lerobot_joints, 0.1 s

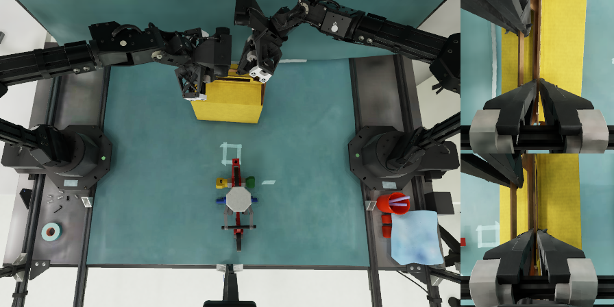R joints -35 8 7 34 55 -42, 197 -31 202, -14 58 -80, 97 -7 -22, 2. L joints 23 1 12 1 48 27, 178 46 206, 20 -44 -88, -97 3 -24, 1. Camera -152 -1 784, 21 0 -98, 0 -100 0
{"right_j1.pos": -35.2, "right_j2.pos": 7.6, "right_j3.pos": 7.1, "right_j4.pos": 33.7, "right_j5.pos": 54.6, "right_j6.pos": -42.2, "right_grip.pos": 3, "left_j1.pos": 22.9, "left_j2.pos": 0.7, "left_j3.pos": 12.1, "left_j4.pos": 1.3, "left_j5.pos": 48.2, "left_j6.pos": 26.8, "left_grip.pos": 2}

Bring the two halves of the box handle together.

{"right_j1.pos": -35.0, "right_j2.pos": 7.5, "right_j3.pos": 7.5, "right_j4.pos": 33.9, "right_j5.pos": 54.8, "right_j6.pos": -42.7, "right_grip.pos": 0, "left_j1.pos": 23.1, "left_j2.pos": 0.6, "left_j3.pos": 12.7, "left_j4.pos": 0.4, "left_j5.pos": 47.4, "left_j6.pos": 27.7, "left_grip.pos": 0}
